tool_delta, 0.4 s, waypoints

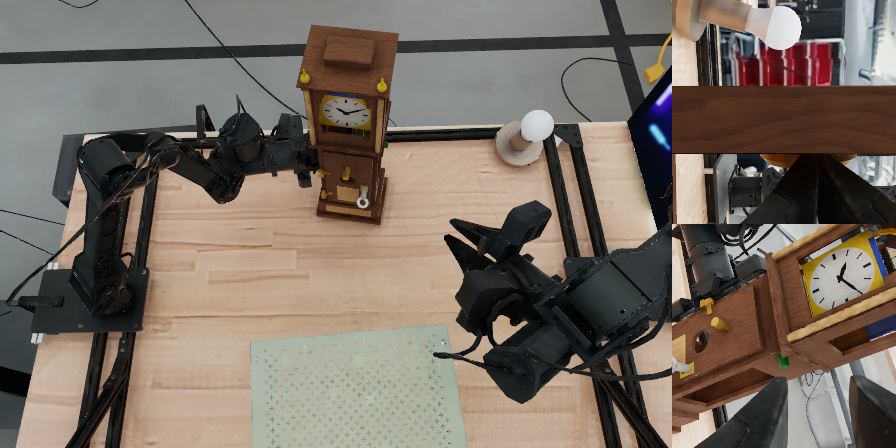R 131 632 267, -61 26 75, 26 -83 50, 20. L -23 849 535, 99 0 13, 0 -100 0, 0. Camera 1009, -3 91 41, 100 4 0

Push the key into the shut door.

R500500500500500500501 L496501514500501500501
